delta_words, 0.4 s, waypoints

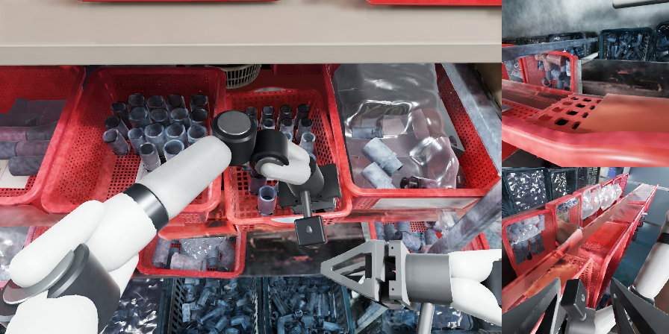R 116 464 160, -85 48 22, -51 -86 -9, 49. L 134 574 312, 42 91 -7, -91 42 1, 26. Camera 600, 0 81 58, 100 -1 0

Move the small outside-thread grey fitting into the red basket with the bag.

R right 0 tipaway 0 open 1 L left 18 up 96 near 3 tipaway 7 ccw 7 tipright 3 close 26
